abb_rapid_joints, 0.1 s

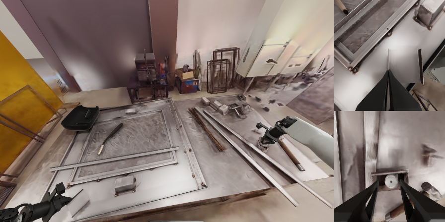R joints -37 -63 46 59 -4 -34 64, 585 -641 63, 10 6 -99, 65 -76 2, 51. L joints -38 22 46 -107 -17 18 79, 243 566 57, 41 -32 -85, -61 -79 0, 2. Torso joints -314. Base. Camera 156 60 750, 74 1 -67, 1 -100 -1
T_ROB_R: MoveAbsJ [-36.6,-62.8,46.2,59.0,-3.8,-34.2,64.4], vmax, fine, tool0;
T_ROB_R: g_MoveTo 50.7;
T_ROB_L: MoveAbsJ [-38.0,21.8,45.9,-107.2,-16.9,17.7,79.1], vmax, fine, tool0;
T_ROB_L: g_MoveTo 1.9;
Set_torso [-314.3];
Set_base [0.0,0.0,0.0];

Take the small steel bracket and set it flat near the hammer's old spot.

T_ROB_R: MoveAbsJ [-37.1,-65.9,45.2,64.1,-4.2,-36.0,65.5], vmax, fine, tool0;
T_ROB_R: g_MoveTo 50.2;
T_ROB_L: MoveAbsJ [-38.2,22.3,44.9,-111.2,-16.9,20.3,79.8], vmax, fine, tool0;
T_ROB_L: g_MoveTo 0.0;
